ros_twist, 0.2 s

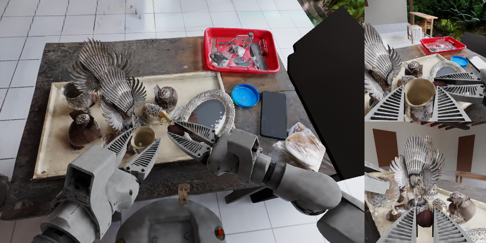R 415 -32 91, 59 78 -20, 79 -61 -2, 29. L 373 45 146, 78 -41 -47, -46 -89 0, 54. Base. Camera 183 1 568, 47 -10 -87, -11 -99 5

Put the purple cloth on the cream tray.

right_twist: {linear: {x: 0.002, y: 0.056, z: -0.067}, angular: {x: -0.47, y: 0.37, z: -0.21}}
right_gripper: {position: 0.024}
left_twist: {linear: {x: -0.110, y: 0.062, z: -0.001}, angular: {x: 0.00, y: 0.00, z: 0.00}}
left_gripper: {position: 0.036}
cmd_vel: {linear: {x: 0.000, y: 0.000}, angular: {z: 0.00}}
